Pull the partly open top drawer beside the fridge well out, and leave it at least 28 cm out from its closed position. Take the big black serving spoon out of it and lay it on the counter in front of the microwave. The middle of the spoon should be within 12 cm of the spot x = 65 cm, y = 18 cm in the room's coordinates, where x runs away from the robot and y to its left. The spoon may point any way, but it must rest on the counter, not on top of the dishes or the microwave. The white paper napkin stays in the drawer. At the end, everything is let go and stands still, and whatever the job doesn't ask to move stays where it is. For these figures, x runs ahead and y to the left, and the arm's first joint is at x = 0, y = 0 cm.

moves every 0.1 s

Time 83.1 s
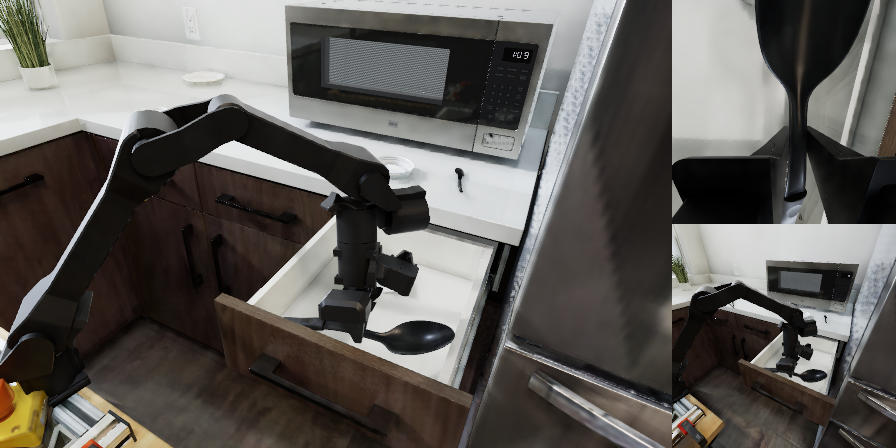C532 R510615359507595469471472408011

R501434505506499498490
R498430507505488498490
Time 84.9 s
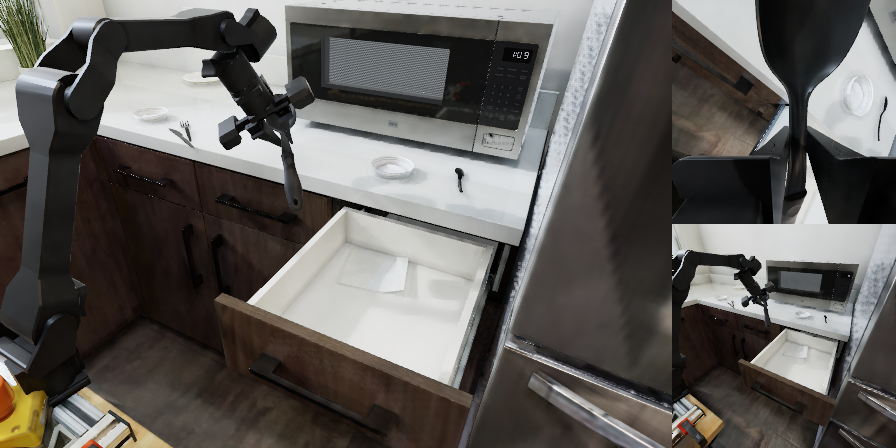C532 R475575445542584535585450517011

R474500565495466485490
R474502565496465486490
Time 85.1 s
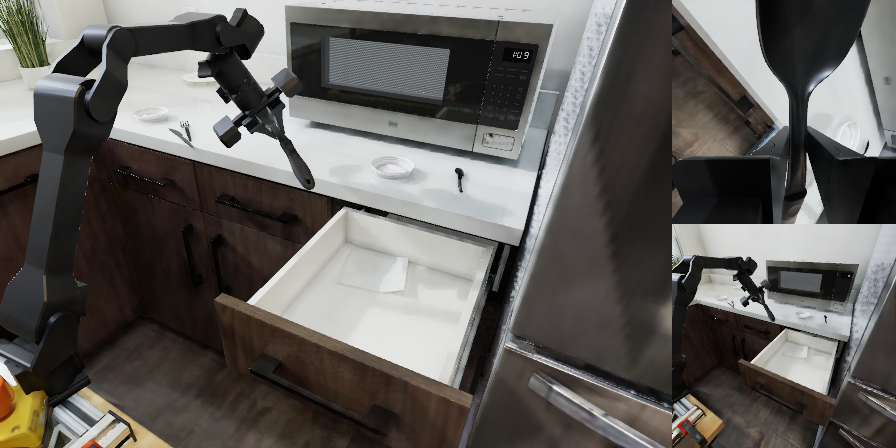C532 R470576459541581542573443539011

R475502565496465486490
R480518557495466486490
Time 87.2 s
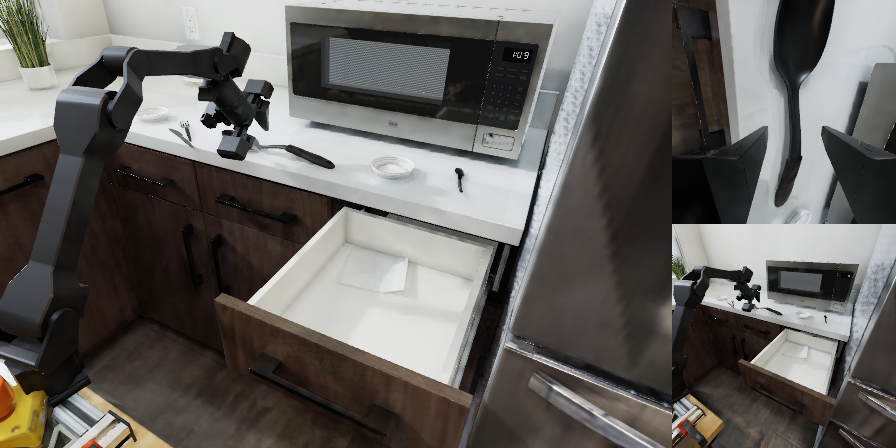C532 R457583476529578556529437572052

R488450476501500500512
R491456481
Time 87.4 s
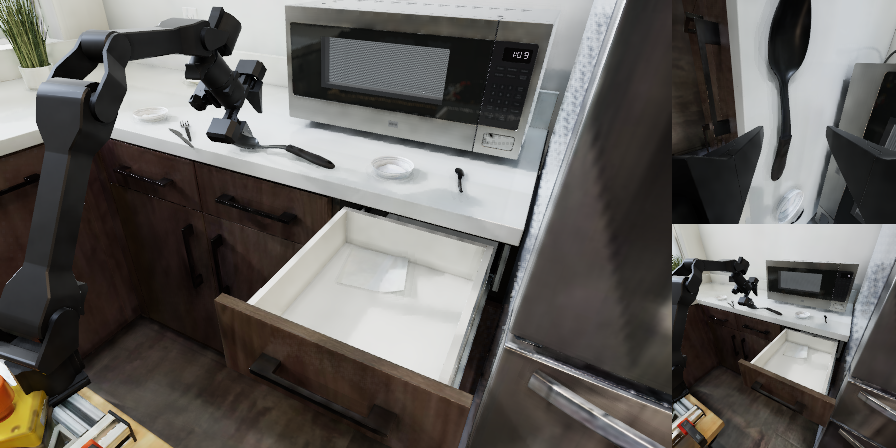C532 R455573472529577556529437572058

R495476490
R499490496
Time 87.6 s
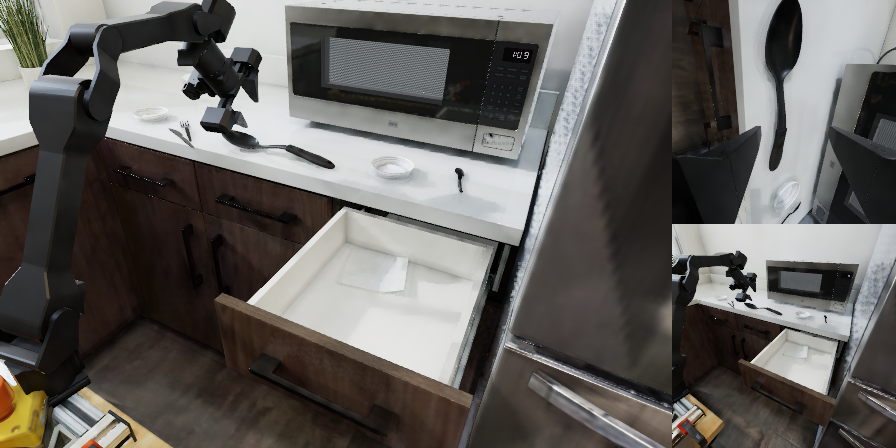C532 R454569470529577556529437572060

hold
hold
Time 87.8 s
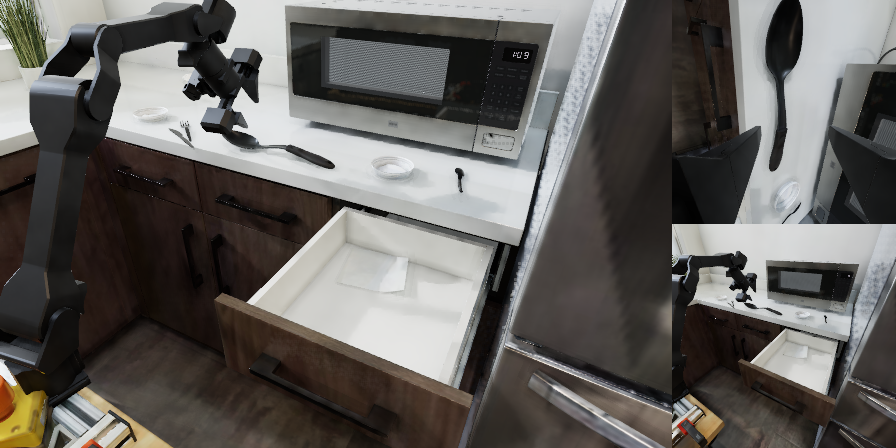C532 R454569470529577556529437572060

hold
hold
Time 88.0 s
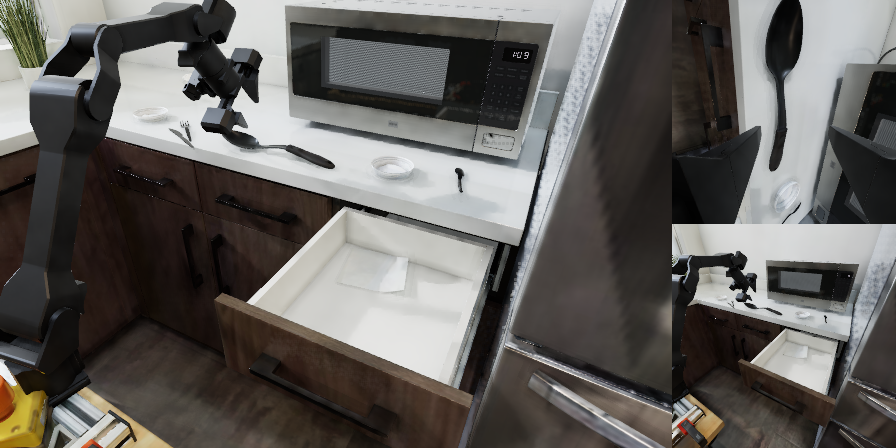C532 R454569470529577556529437572060

hold
hold
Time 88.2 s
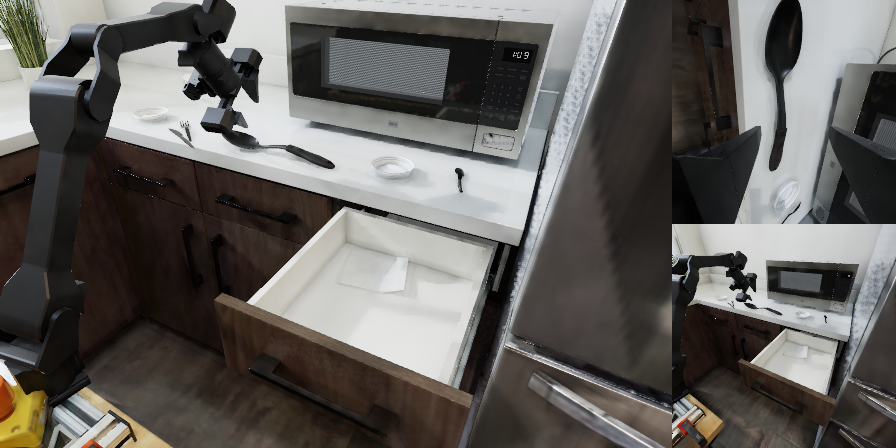C532 R454569470529577556529437572060

hold
hold
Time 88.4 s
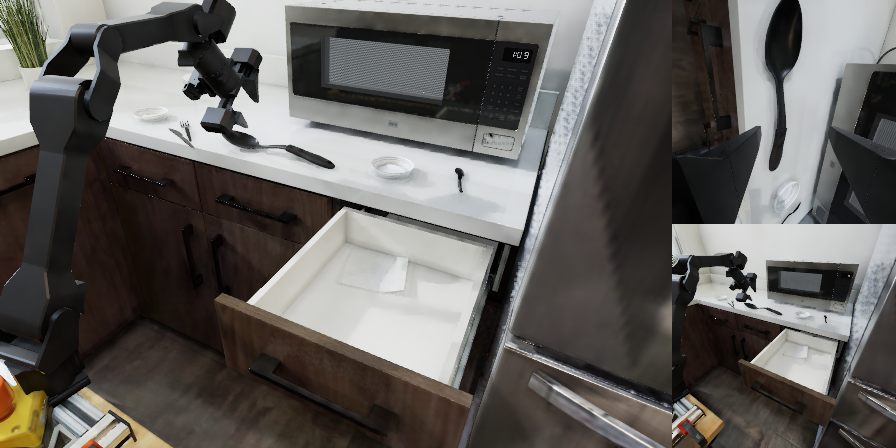C532 R454569470529577556529437572060

hold
hold
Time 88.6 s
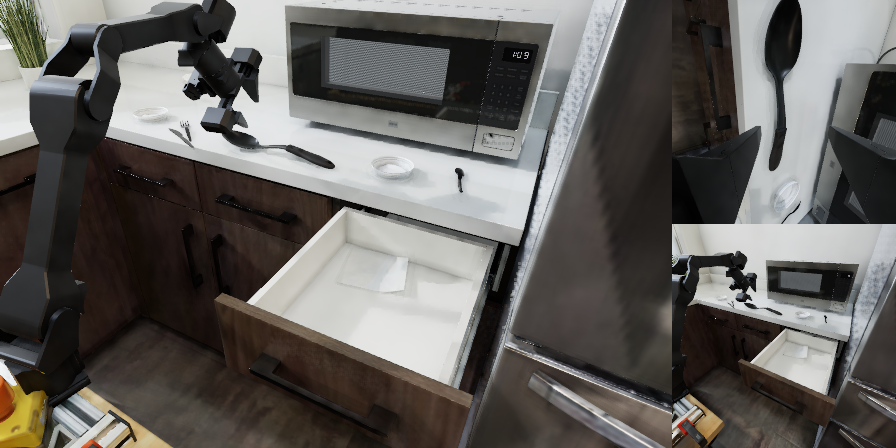C532 R454569470529577556529437572060

hold
hold
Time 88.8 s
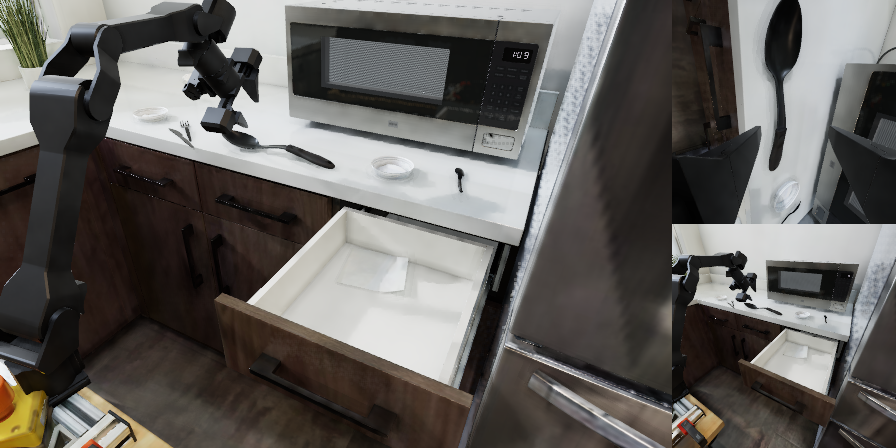C532 R454569470529577556529437572060

done
